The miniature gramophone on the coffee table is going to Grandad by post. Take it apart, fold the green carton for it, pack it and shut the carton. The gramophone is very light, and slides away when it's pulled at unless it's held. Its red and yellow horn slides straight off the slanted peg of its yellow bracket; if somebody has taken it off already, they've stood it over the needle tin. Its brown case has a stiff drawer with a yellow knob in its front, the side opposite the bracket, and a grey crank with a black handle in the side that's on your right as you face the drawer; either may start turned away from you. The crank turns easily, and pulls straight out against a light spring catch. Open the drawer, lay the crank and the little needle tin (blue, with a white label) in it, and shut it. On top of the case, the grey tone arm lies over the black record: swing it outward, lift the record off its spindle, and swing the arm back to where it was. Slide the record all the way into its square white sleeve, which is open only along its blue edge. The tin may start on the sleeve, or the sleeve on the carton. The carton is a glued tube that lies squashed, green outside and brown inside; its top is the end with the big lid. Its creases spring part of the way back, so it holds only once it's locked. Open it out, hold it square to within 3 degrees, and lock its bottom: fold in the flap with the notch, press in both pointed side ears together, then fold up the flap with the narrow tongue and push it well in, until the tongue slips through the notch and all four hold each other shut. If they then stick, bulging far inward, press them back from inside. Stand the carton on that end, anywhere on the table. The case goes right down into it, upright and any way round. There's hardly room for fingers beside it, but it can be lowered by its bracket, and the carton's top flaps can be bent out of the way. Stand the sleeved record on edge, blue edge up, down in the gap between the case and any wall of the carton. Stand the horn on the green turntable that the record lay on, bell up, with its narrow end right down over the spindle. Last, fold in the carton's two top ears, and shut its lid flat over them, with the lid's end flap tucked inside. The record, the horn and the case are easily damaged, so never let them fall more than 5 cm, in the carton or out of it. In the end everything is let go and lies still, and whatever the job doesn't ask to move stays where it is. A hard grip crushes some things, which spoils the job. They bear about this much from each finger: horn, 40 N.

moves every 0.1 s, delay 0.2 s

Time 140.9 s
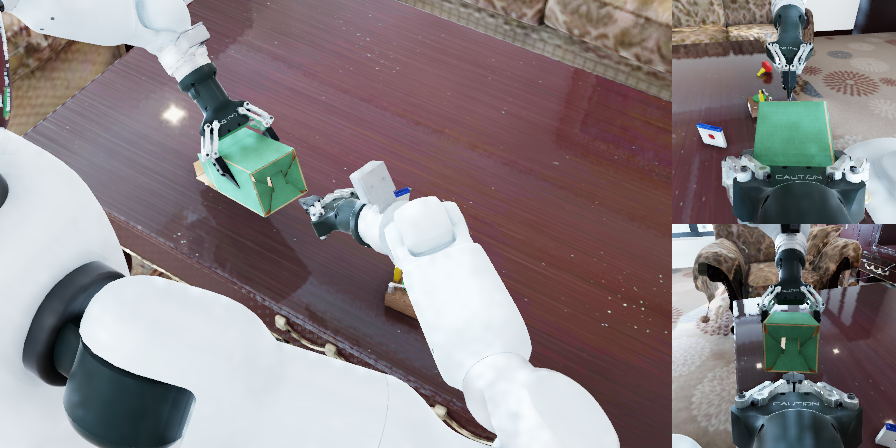C552 R483730445445553565576500565000e541664311 L470734461554555436424499435089e370639468

hold
R508490492 L502501498503503502490
R516480484500499499500 L503501496506507505490
R521474483 L505499494507508506490
R513480491501494494500 L504501493509509507490
R507489495501488489500 L503502493511510508490
R507491500501487487500 L505500492512511508490
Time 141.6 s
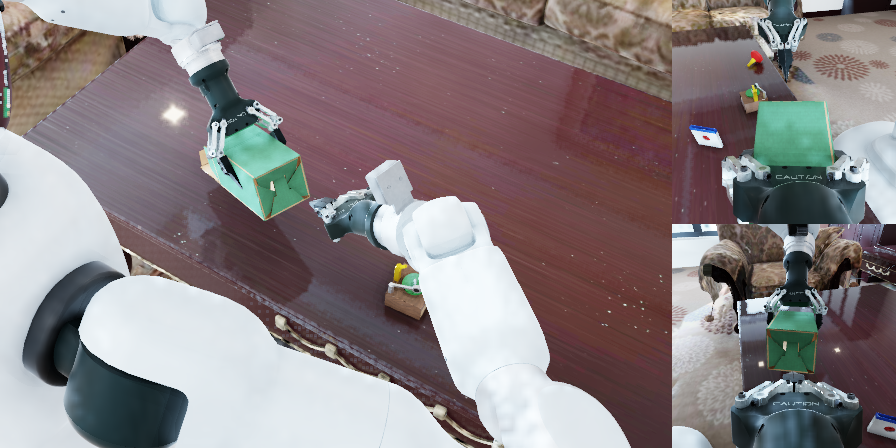C552 R488724439444554563574499567000e541659306 L471735460544564437418500443089e375635468

R509493499500487486500 L504501492512511508490
R508493499500487487500 L503502492513511507490
R508492500501488487500 L503502492513511506490
R508493499501487487500 L503502492513512506490e518487495
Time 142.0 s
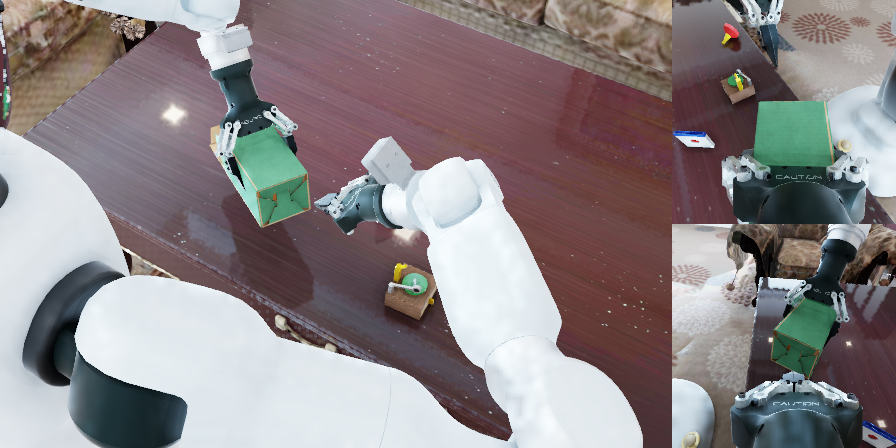C552 R490722436444565551558487580000e543656310 L473735458527579445410500456089e384627467

R507492499500487487500 L503503493513512506490e519488495
R509492499500487487500 L505501492513511505490
R508492499500487487500e501496515 L505502493514511504490
R508493499501487487500e501497515 L502504493513511504490
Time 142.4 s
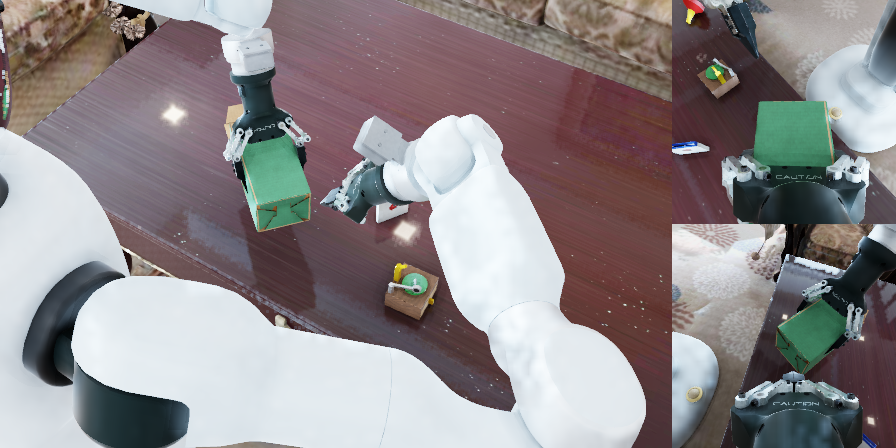C552 R493720434448576540537478590000e544653317 L475736456512590459404500472089e392621464

R507491500501487487500 L501505493513511503490
R508491499501487487500 L502504495514511502490
R506491499501487487500 L502505494514511503490e512494494
R506492498500487487500 L502505494514512502490e511498496
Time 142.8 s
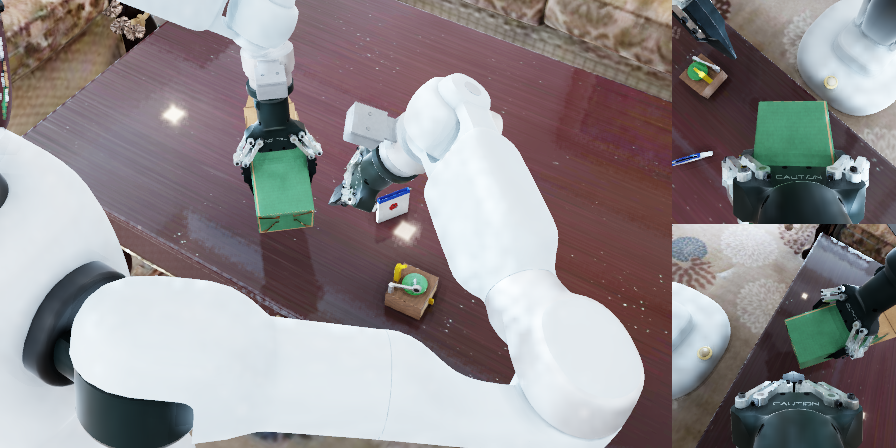C552 R496718433457585530514474595000e545650323 L477737454503597478401501487089e400614461

R505492498500486487500 L504505492514512501490
R506492498500486487500 L504505493514511500490
R506492497500486487500 L503506494514511500490e510500496
R506492498501487487500e501476512 L501507495514511500490e507506499
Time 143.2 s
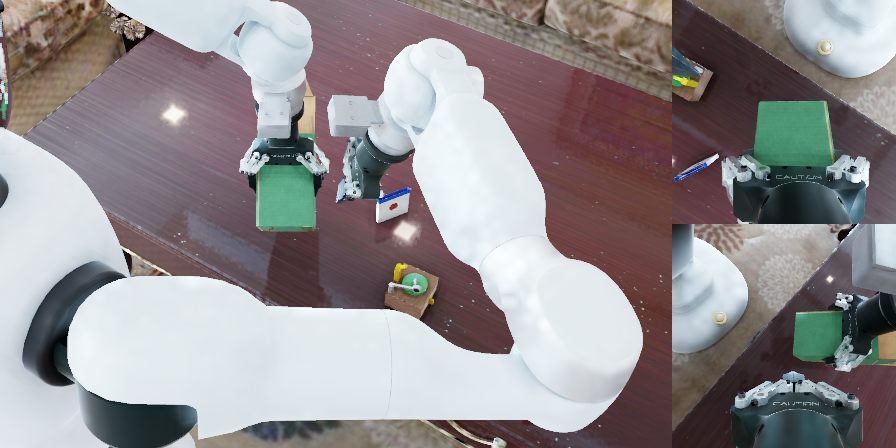C552 R499716431469593522490474596000e545646329 L479739453500600500400500504089e406611458

R505493498501487487500e500473511 L504507491513511498490
R507492497500486487500 L505507493513512498490
R506493497500486487500 L502508495513512498490e509508498
R506493498500486487500 L503508496514511497490e505514502
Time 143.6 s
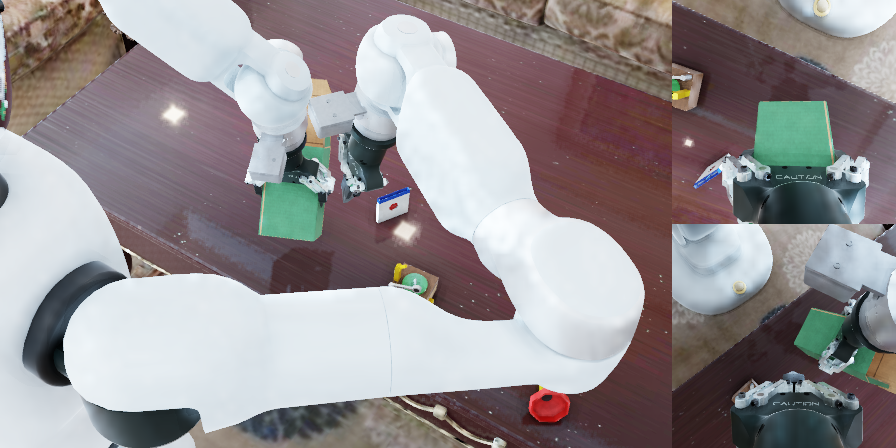C552 R502714430483597516466479592000e546638334 L482741452505598521402501520089e410611456

R505493497500486487500e497471510 L503509492512510497490
R505492497500486487500e497466509 L505508493512511496490
R508491496500486486500 L504509496513512495490e508516500
R506493497500486487500 L502510496513511495490e506522503
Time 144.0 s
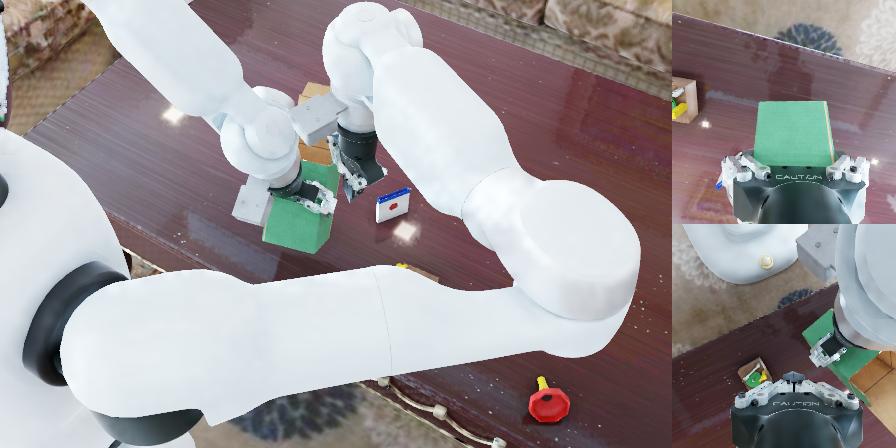C552 R504712428499599514445488583000e545631338 L485743451515591539407501536089e415615454

R505494496500486487500 L502511493512510495490
R502495498500492493500e495473505 L504510495512511494490
R499497500e494470502 L504511495512511494490e509522499
R504496501 L503510497512511494490e491543513
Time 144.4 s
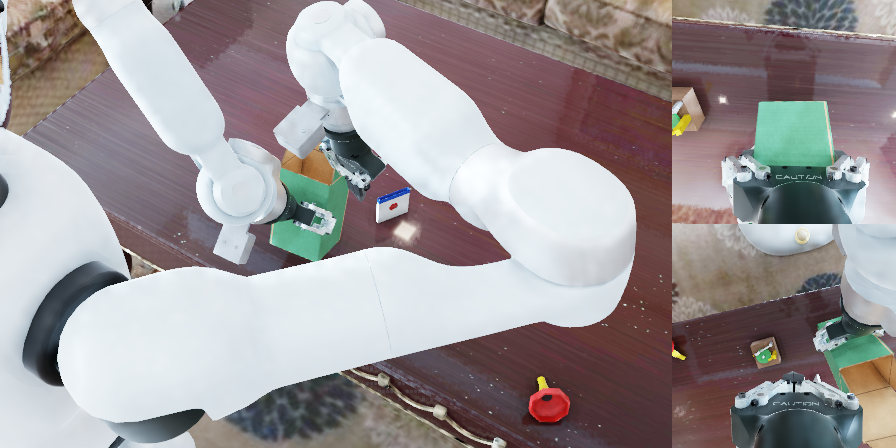C552 R507710427513598514429499571000e544625341 L488746450531579552414501551089e419621453

R502498501 L503511496510510493490
Re496484501 L504510497509509491490
Re494479502 L504509497509509492490e477547511
R503498501 L500509499505505496490
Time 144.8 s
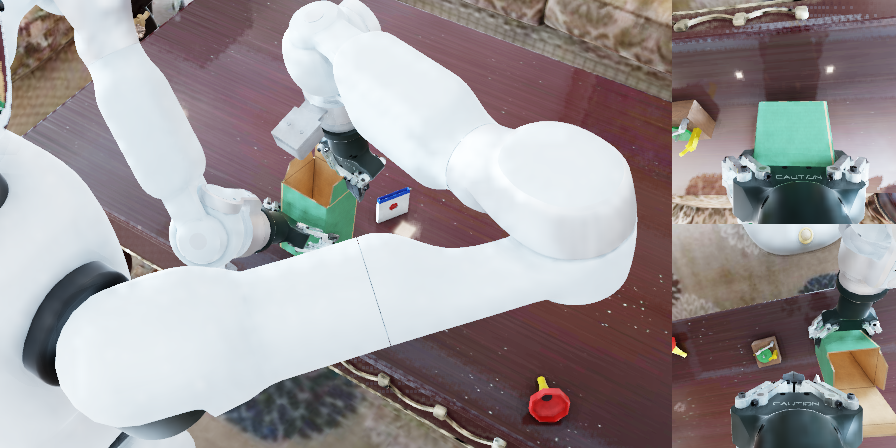C552 R507709426514598514429500570000e542618342 L492749449550565558424500565089e418636456

L499506501
L500505502e486518504
Re493480502 L499508500e482525505
Re492477502 L497508502
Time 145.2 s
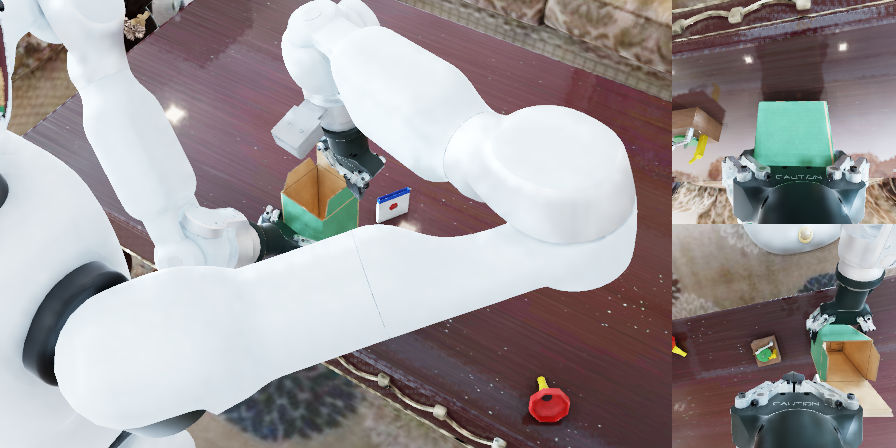C552 R507709427514598514429500570000e541614342 L493752448557558558429500570089e413646458

R503498500 L499505501
L499505501e485519502
L499503501e485518502
Re496489501 L497502503
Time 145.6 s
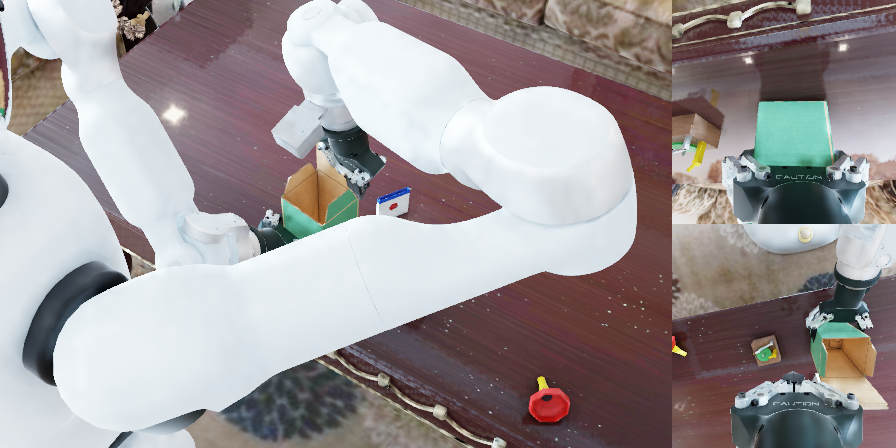C552 R507709427515598515429500570000e540609343 L493754448558558558429500571089e408653460

Re496490502 L499501501
L499501501
hold
hold
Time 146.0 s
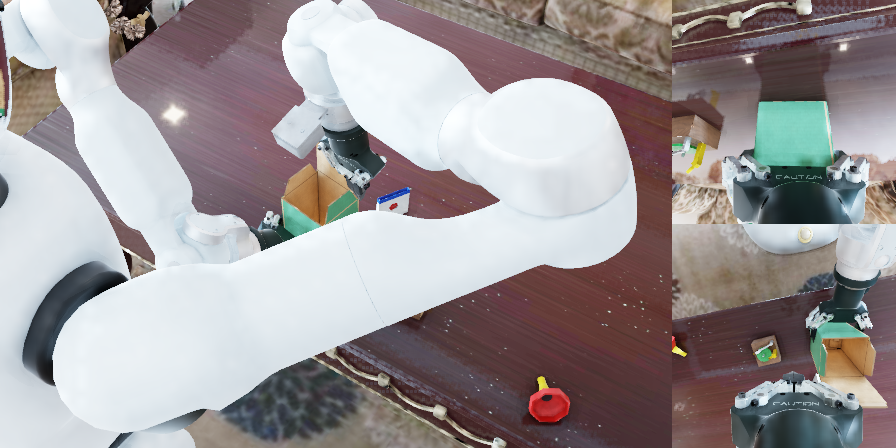C552 R507709427514598514429500570000e539607343 L493755448557558558429500570089e405657460

hold
hold
hold
hold
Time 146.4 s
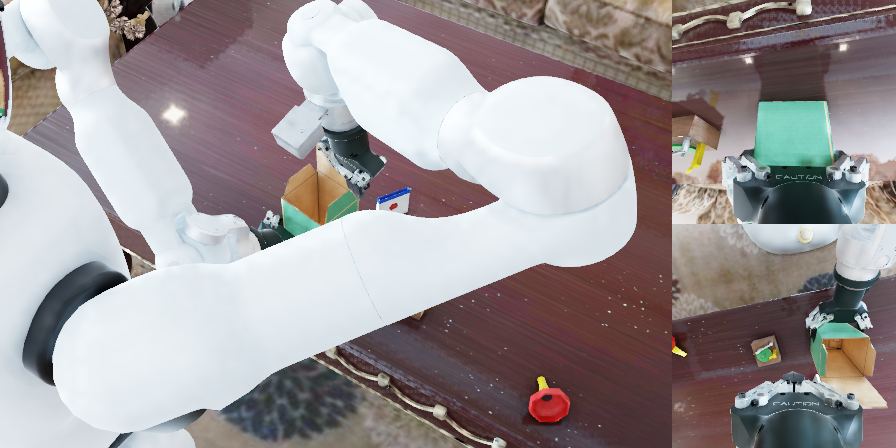C552 R507709427514598514429500570000e539607344 L493755448557558558429500570089e405657460

R490503511
R480505523
R476507527
R478506527
R478507527
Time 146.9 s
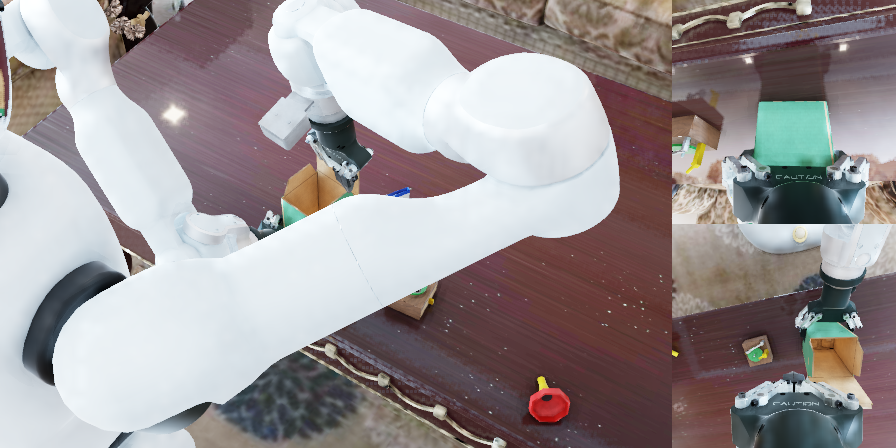C552 R502710433515598514429500570000e536606351 L493755448557558558429500570089e405657460

R477506528e482498534
R489508528e484500528
R502509528
R515511526
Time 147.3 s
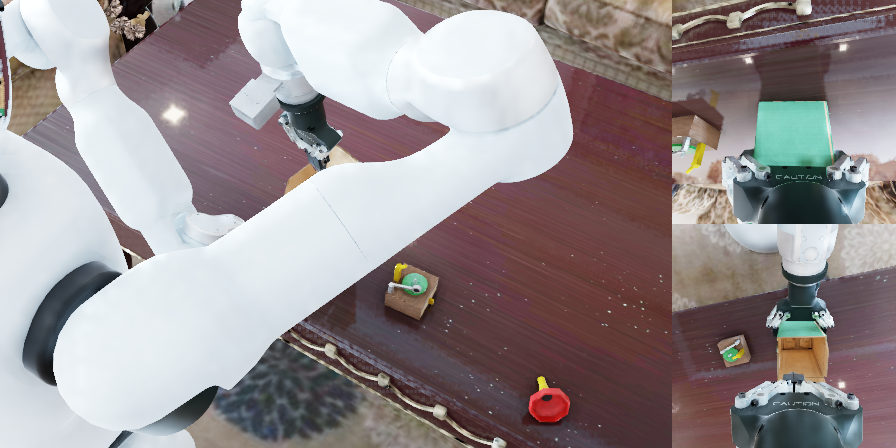C552 R493712444514598515428500570000e531607364 L493755448557558558429500570089e405657460

R520512524
R525512523
R524512522
R515508513
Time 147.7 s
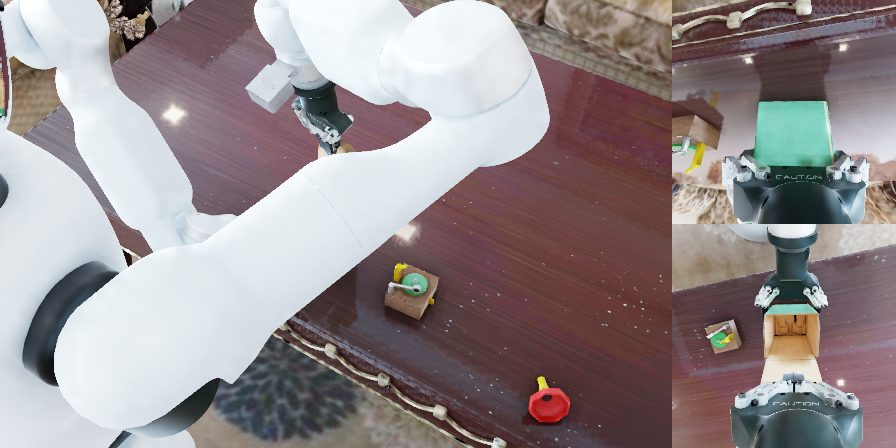C552 R499716454514598515428500570000e528610370 L493755448557558558429500570089e405657460

R505503504
R489504489
R479506478
R473507472
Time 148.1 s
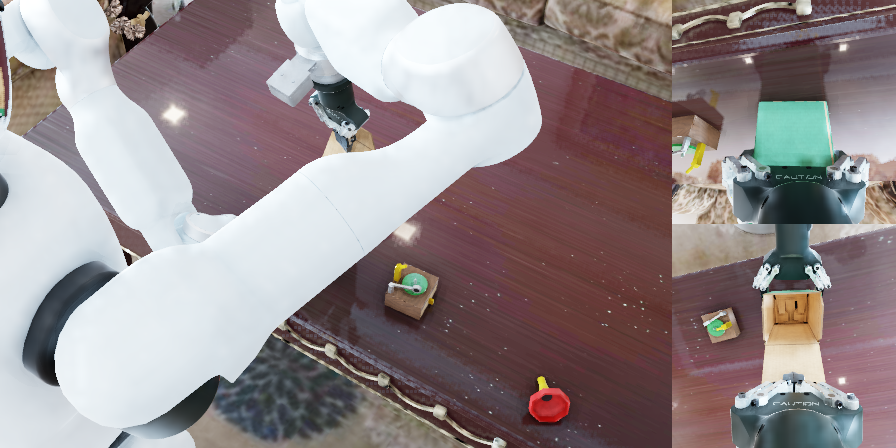C552 R503719458514598515429500571000e527612372 L493755448557558558429500570089e405657460

R477514475
R480522477
R488517485
R495511493499500500540
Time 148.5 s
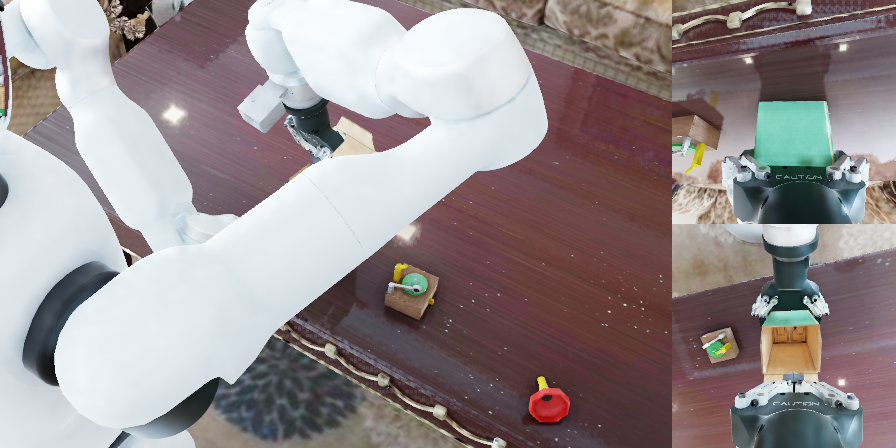C552 R494723450515598515429500571000e528612371 L493755448557558558429500570089e405657460

R500509500500501500540
R500507500500500500540e502509501
R501503499500500500540e502507500
R499501500500500500540
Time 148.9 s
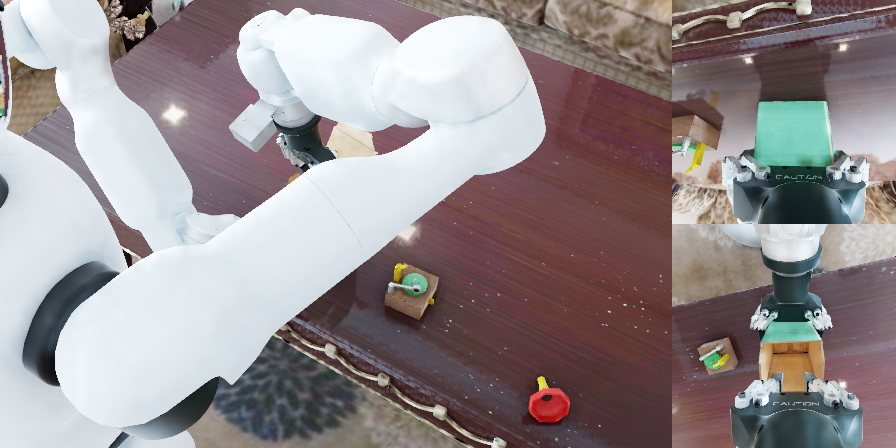C552 R492727447514598515429500571028e528614372 L493755448557558558429500570089e405657460

R499501500500500500540
R499501499500500500532
R500500499500500500519
R500500500500500500509
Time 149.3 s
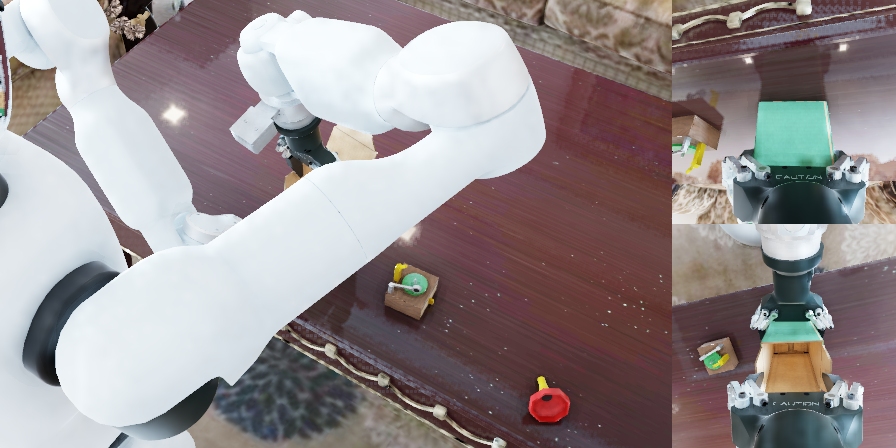C552 R492728447515598515429500571086e529615372 L493755448557558558429500570089e405657460

hold
hold
hold
hold
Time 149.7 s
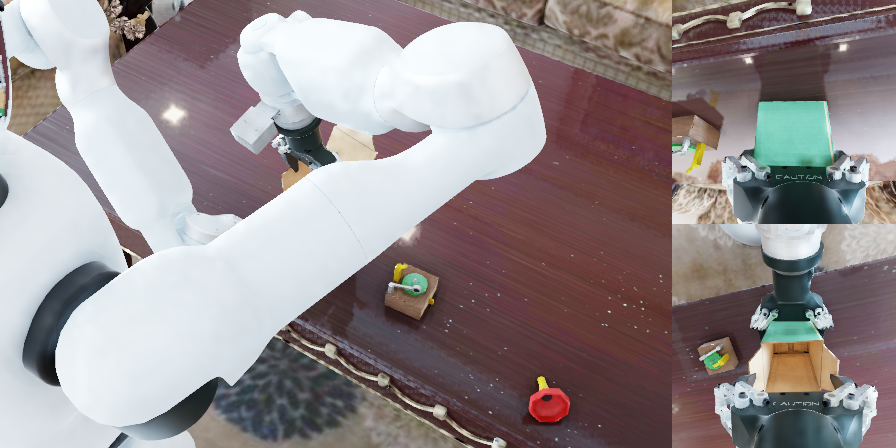C552 R492728447515598515429500571100e529615371 L493755448557558558429500570089e405657460

R499488499
R498476498
R498468500
R498468499
R499481500
R500493501
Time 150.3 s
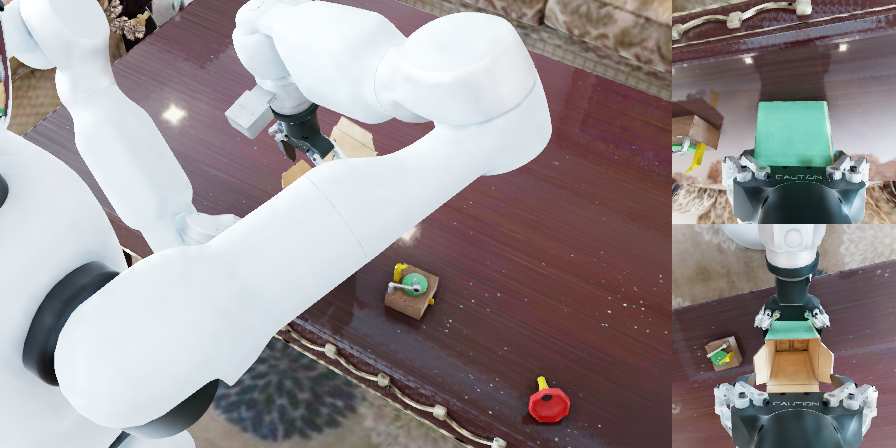C552 R492719446515598514430500571100e529611370 L493755448557558558429500570089e405657460

hold
hold
R505497497499492500460
R510494494499484500460
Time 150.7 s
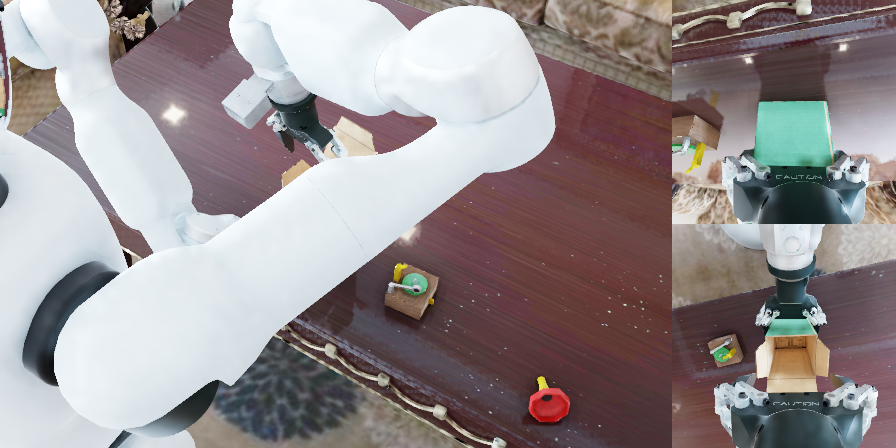C552 R491716447515598515429500571100e529609368 L493755448557558558429500570089e405657460

R514492493500482500460
R513493492499482500460
R513494492499482500465
R513495493499482500478
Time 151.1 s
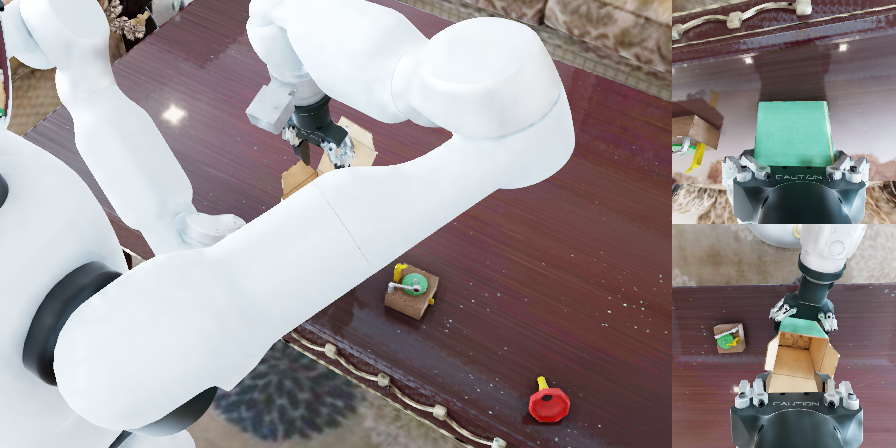C552 R495714444511598516415501553053e532608362 L493755448557558558429500570089e405657460

R514498492499482500491
R513500492499482500500
R512503492499483500500
R510505492499482500500
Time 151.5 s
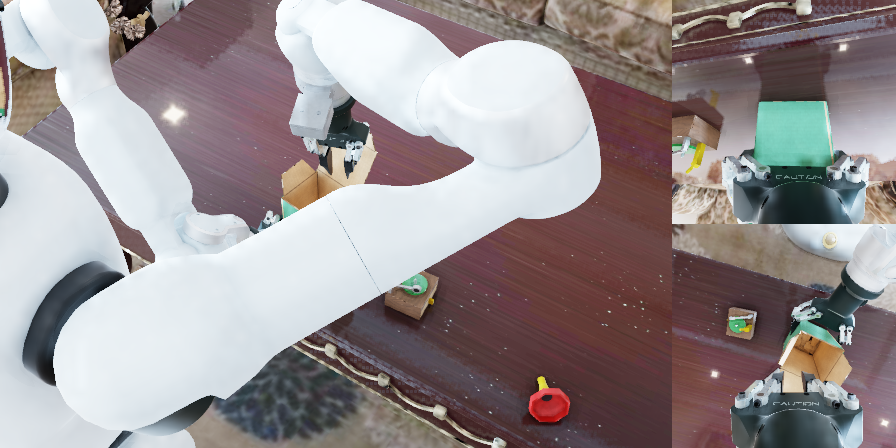C552 R501712441507598517404502527025e535607355 L493755448557558558429500570089e405657460

R510506492499482500500
R517504491499482498500
R519506491498483498500e475461505
R518508491498483498500e486479503
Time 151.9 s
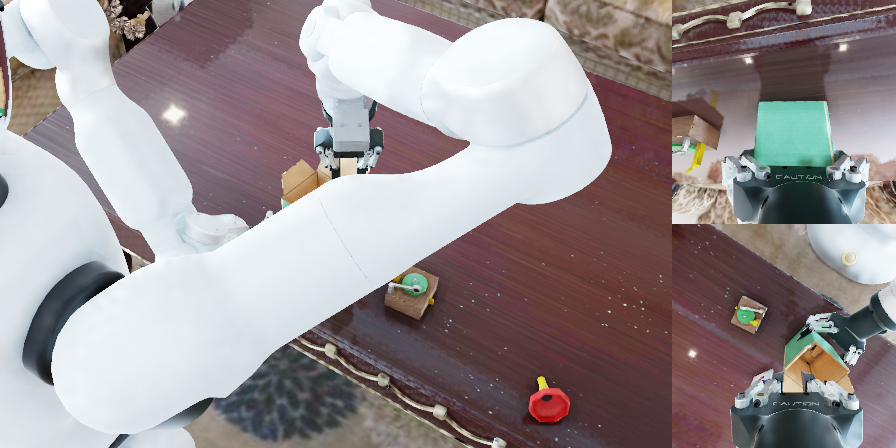C552 R503714439501598518400501499025e533599352 L493755448557558558429500570089e405657460

R517509493499482499500
R514511492499483500500
R513514492499484500500e497498503
R511515493499483500500e489491510
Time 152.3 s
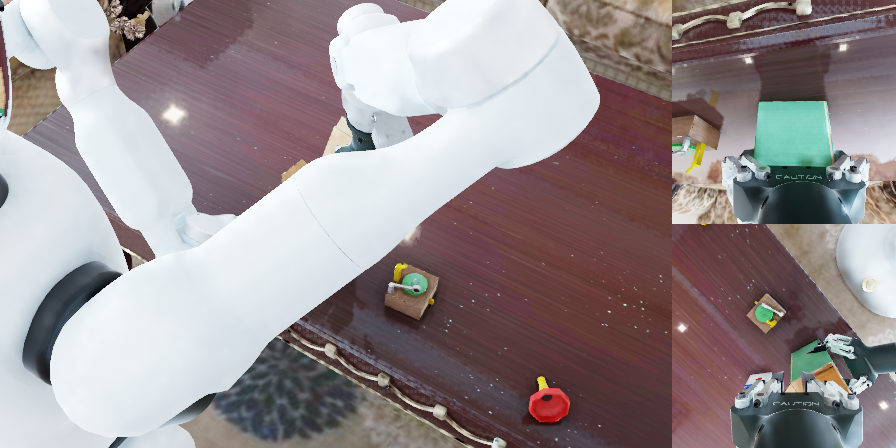C552 R510718435498599516404503471025e528591353 L493755448557558558429500570089e405657460

R516516492498482499500
R517519493498482499500
R516523492498483500500e494502515
R515525491499483500500e495504516
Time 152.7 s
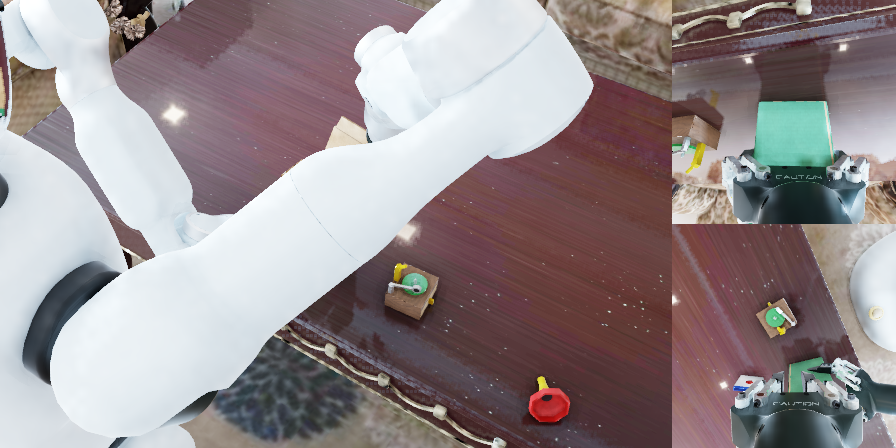C552 R514724432494599513416502446025e527591355 L493755448557558558429500570089e405657460

R516524491499484499500
R512522492498487500500
R509518495499489500500
R507510498499494499500
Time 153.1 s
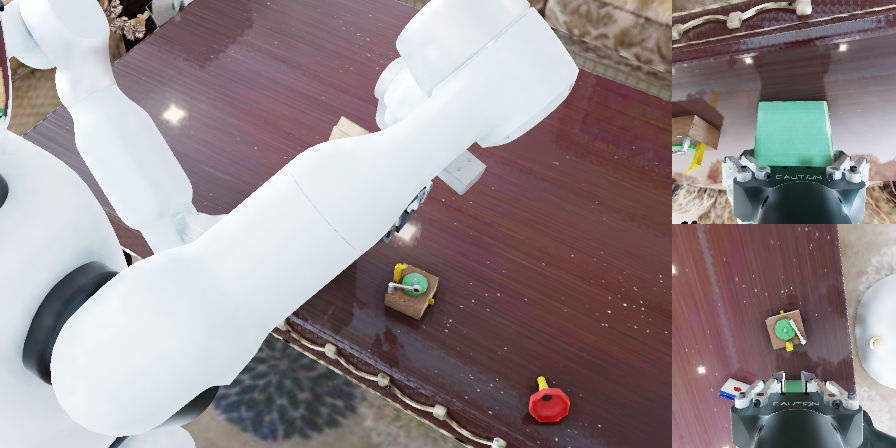C552 R519734429491599510432501427025e526593360 L493755448557558558429500570089e405657460

R505508497499496500500
R505508498500494500500
R506509496499495500500
R505507497499496500500
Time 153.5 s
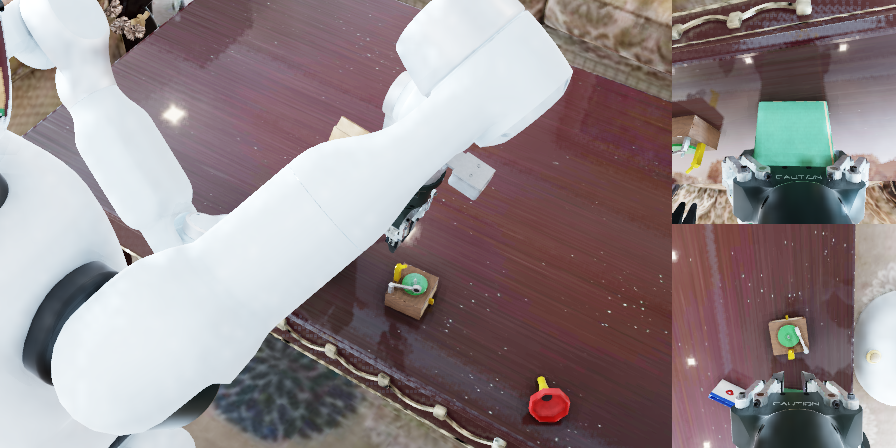C552 R521739428490599508440501420025e526596362 L493755448557558558429500570089e405657460

R505507499500496499500
R504507498500496499500
R504507498499496500500
R504505498499497500500
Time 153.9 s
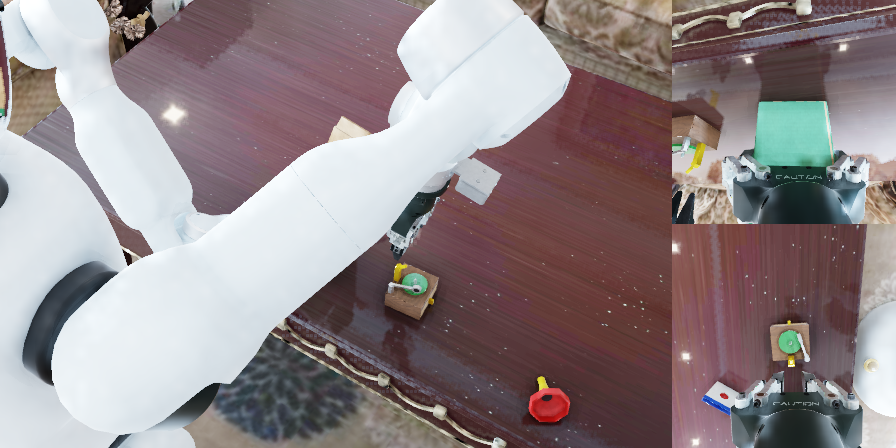C552 R523742427490599507446500416025e526597363 L493755448557558558429500570089e405657460

R503502499
hold
hold
hold
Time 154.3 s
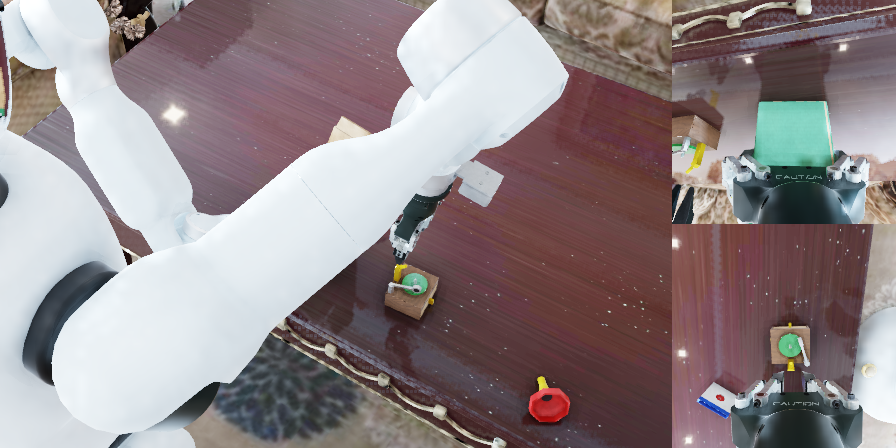C552 R523743427489599506448500414025e526599365 L493755448557558558429500570089e405657460

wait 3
R500508501500499500500
R499515502
R498516501500499500500
R498512502
R498508502
R498507502
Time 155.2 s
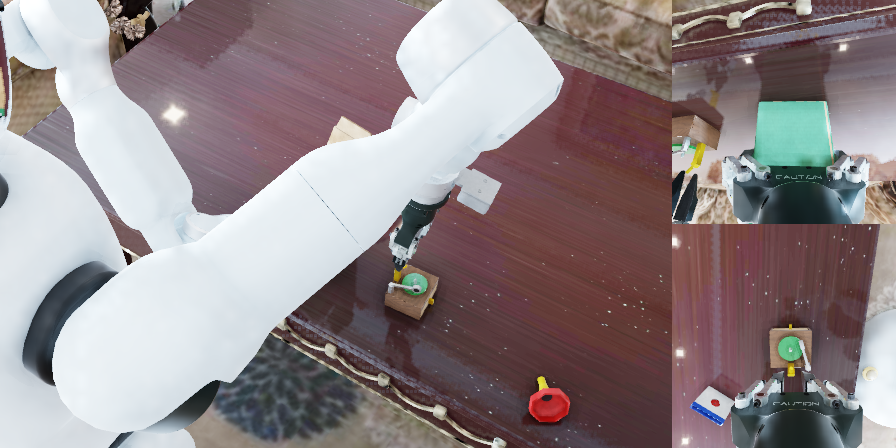C552 R523748427490599505450499414025e527602367 L493755448557558558429500570089e405657460

R498507502
R498507502
R498507502
R498506502
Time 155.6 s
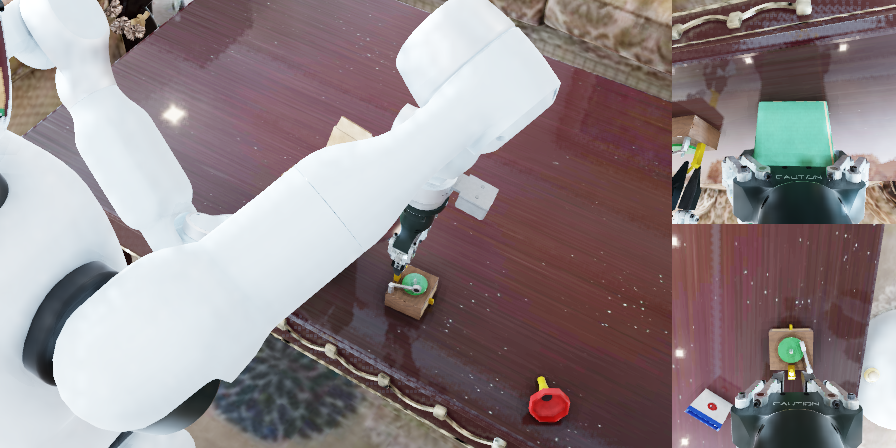C552 R523751427490599505450500414025e527604368 L493755448557558558429500570089e405657460

R499504502501499500476
R499501502501499500476
R499500501500500500486
R499500501500500500491
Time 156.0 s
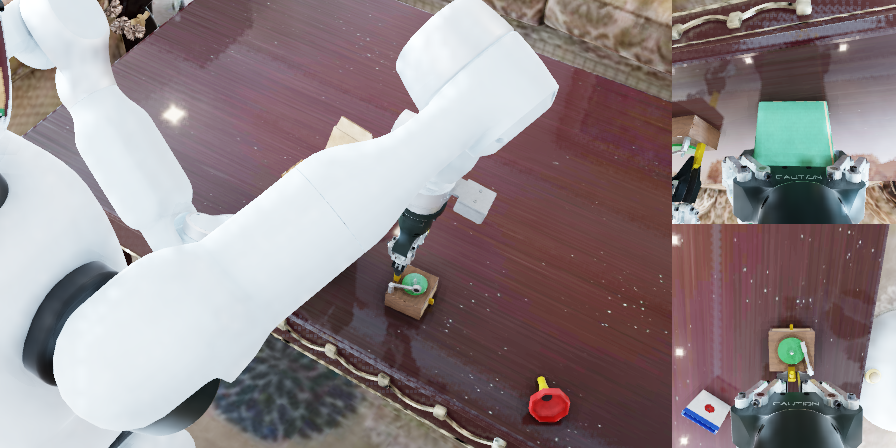C552 R523753427490599506450500413012e527605369 L493755448557558558429500570089e405657460

R499500501500500500491
R499500501500500501491
hold
hold
hold
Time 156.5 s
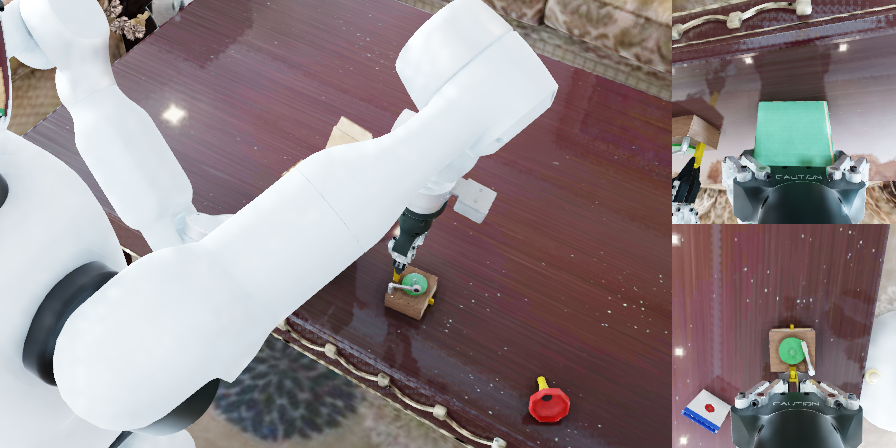C552 R523753427490599506450500413010e527605369 L493755448557558558429500570089e405657460

hold
R498484499500501500491
R496469499500502500491
R490458499501510500491
R484457496501517500491
R480456493500517500491
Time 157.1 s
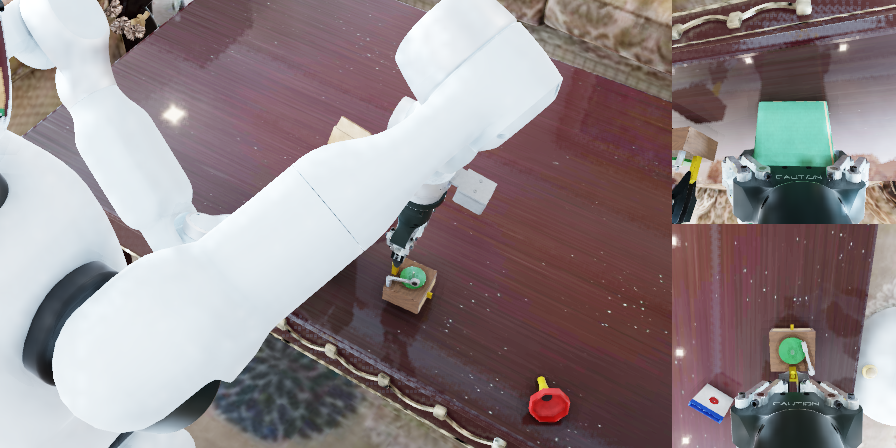C552 R521746427489599506446500416010e526600366 L493755448557558558429500570089e405657460

R479455494501517500491
R479456496501517500491
R479458495500517500491
R482462499501517499491
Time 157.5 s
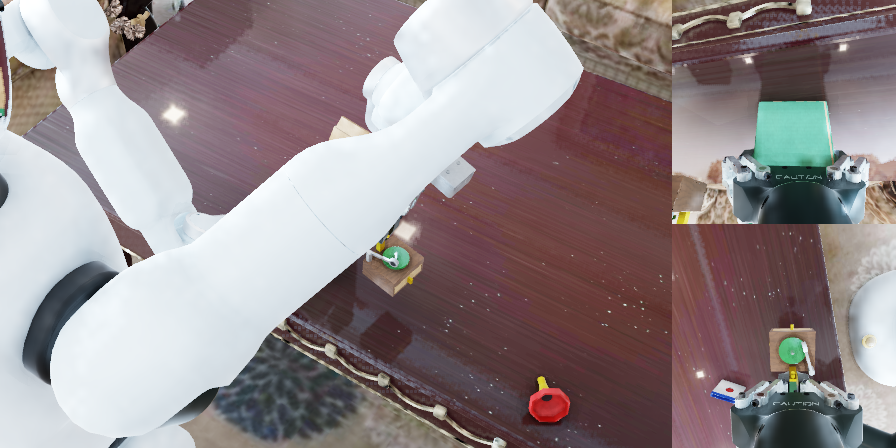C552 R514728425491599509425500433010e525589356 L493755448557558558429500570089e405657460

R483465501501517499491e477470491
R485471502501518500491e471468499
R491475502500517499491
R493480501500518499491
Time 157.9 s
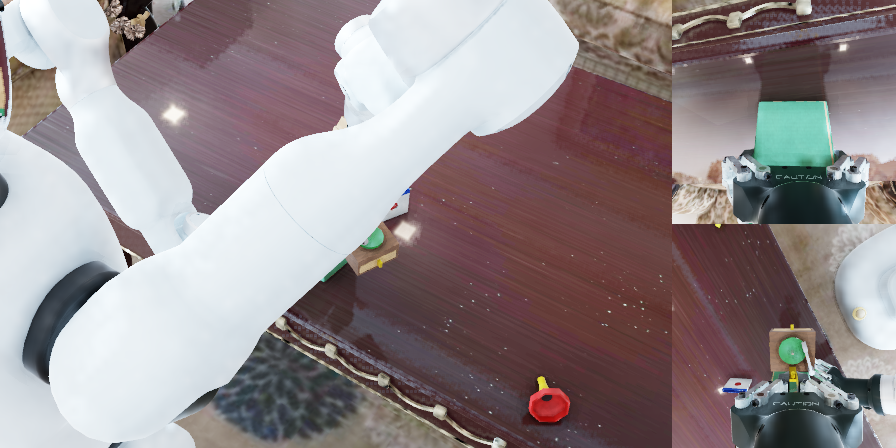C552 R506714425494599512410500456010e519579350 L493755448557558558429500570089e405657460

R491480505501518499491e467475506
R491482507500517499491e461474510
R496483508500517498491
R496486509500518499491
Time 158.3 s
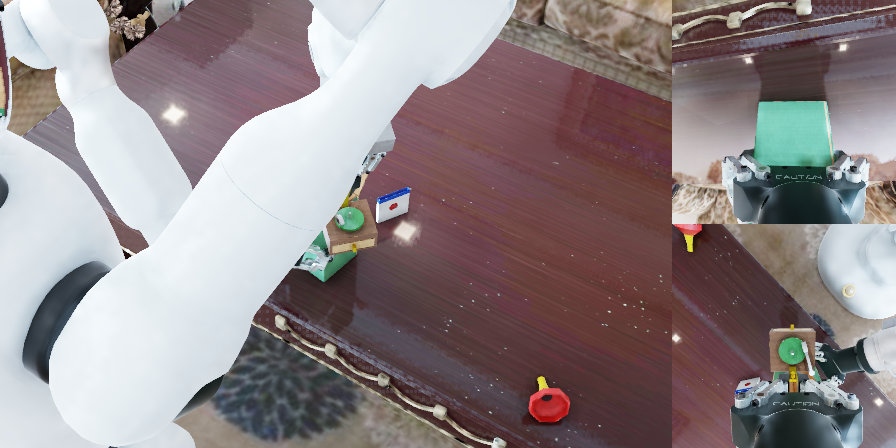C552 R501706427497599514402499482010e509570351 L493755448557558558429500570089e405657460

R496487511500518499491
R498489512501518498491
R499491513501518498491e492498506
R500494516500518499491e501504508
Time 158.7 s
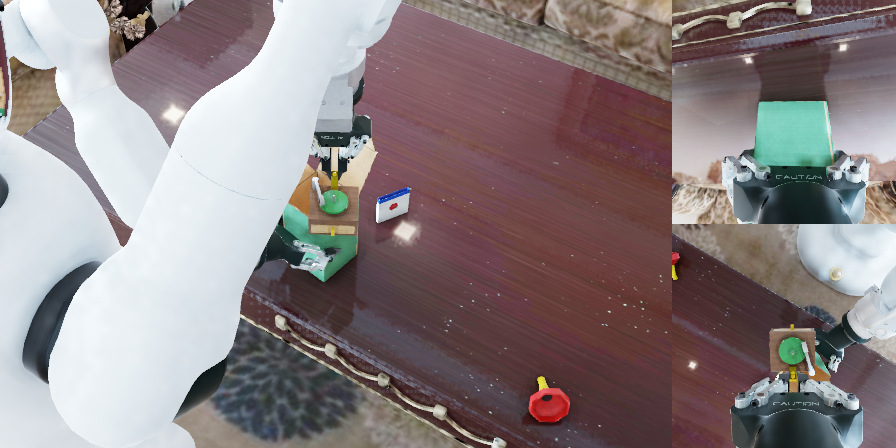C552 R497701431501599514400499510010e497564355 L493755448557558558429500570089e405657460

R495498519501518501491
R498502523501518499491
R501505523500518499491e503512519
R504508522501516499491e518518516
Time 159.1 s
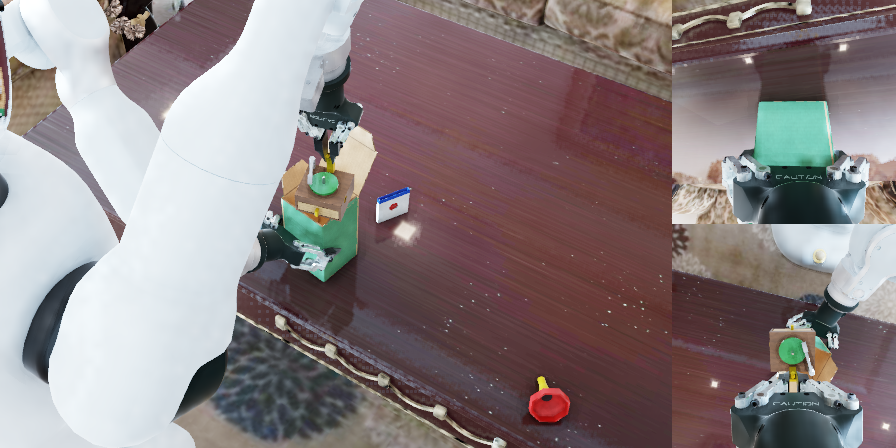C552 R496699437505599514407500537010e494565360 L493755448557558558429500570089e405657460

R499508520501513501491
R499507516500511501491
R501503511501506500491e518513504
R503502508501505499491e526516500
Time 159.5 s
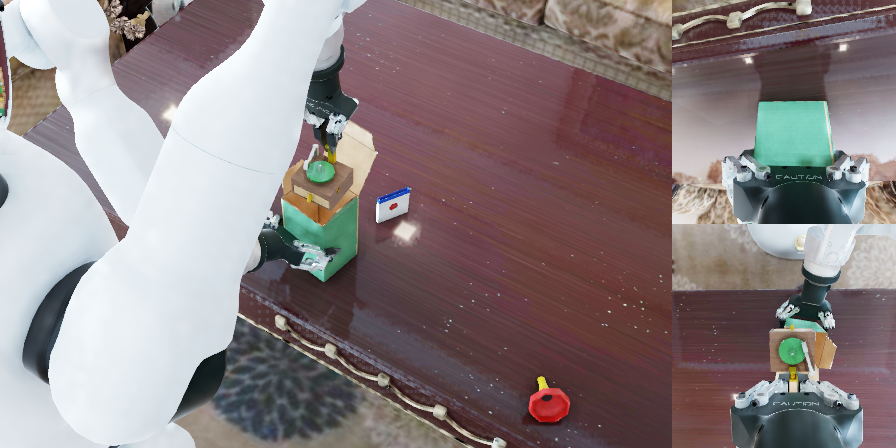C552 R496703445508599512418500557010e496570367 L493755448557558558429500570089e405657460

R499503509501506501491
R497503510500505501491
R501502508500505500491e517515504
R501502508501505500491e523519502
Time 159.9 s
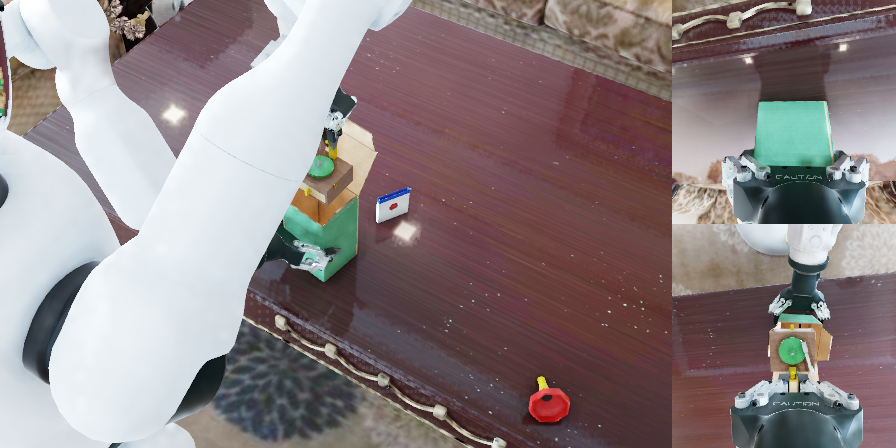C552 R497704448510599512423500564010e501575369 L493755448557558558429500570089e405657460

R499504508501505501491
R499503508500504500491
R500501505e510510502
R500499503e511508498
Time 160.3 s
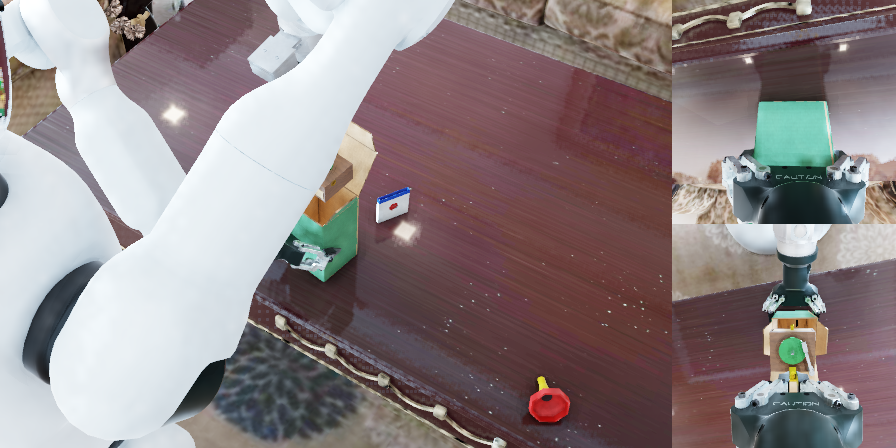C552 R497706451511599511428500569010e506580371 L493755448557558558429500570089e405657460

hold
hold
R501499501
R501499501
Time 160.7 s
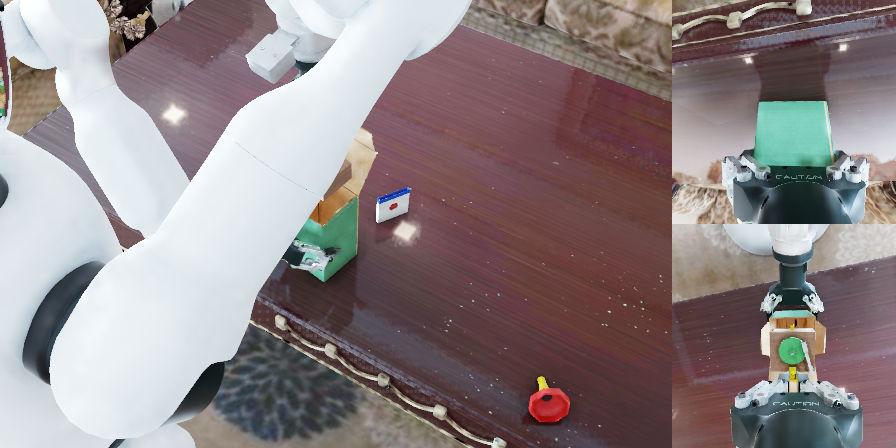C552 R497706451511599511429500570010e508583372 L493755448557558558429500570089e405657460

hold
R500511500501501500491
R499523500501502499491
R498531496e516526509
R498529496e521530507
R496529497
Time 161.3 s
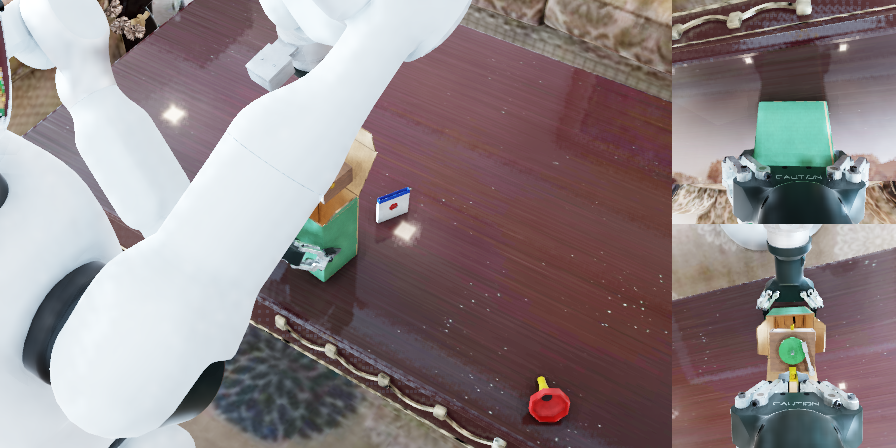C552 R497711453513598512430500571010e509585373 L493755448557558558429500570089e405657460

R497529498
R499534497e513529507
R501537496501500499491e517534506
R499526496
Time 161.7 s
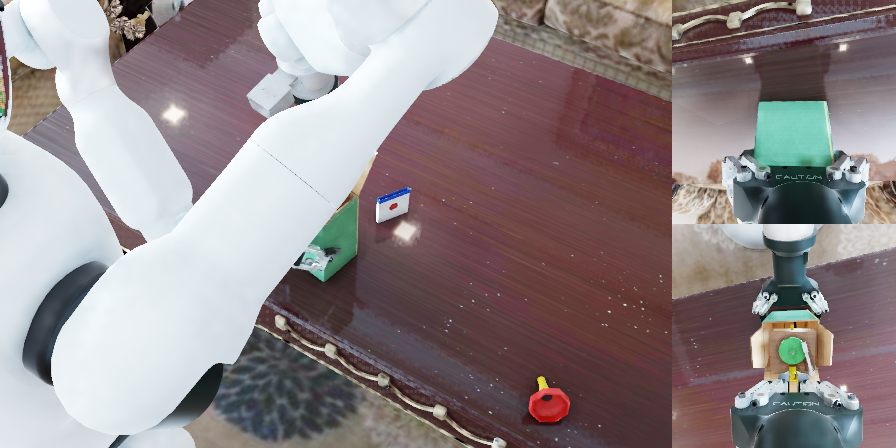C552 R497722452512599512430500571010e515595376 L493755448557558558429500570089e405657460

R498524496
R500527499501500499491
R500525496e510525503
R500520496500500499491e512525499
